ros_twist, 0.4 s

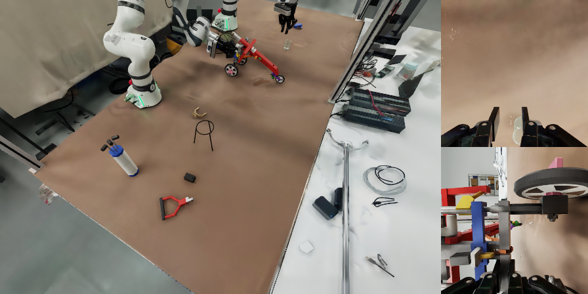R 336 22 108, 98 1 -22, -22 -2 -98, 13. L 526 321 171, 0 0 -100, -94 35 0, 31. Camera 855 -1124 852, -29 49 -82, 87 49 -2

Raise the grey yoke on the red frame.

right_twist: {linear: {x: 0.000, y: -0.001, z: -0.003}, angular: {x: 0.00, y: 0.00, z: 0.00}}
right_gripper: {position: 0.024}
left_twist: {linear: {x: 0.000, y: 0.000, z: 0.000}, angular: {x: 0.00, y: 0.00, z: 0.00}}
left_gripper: {position: 0.030}
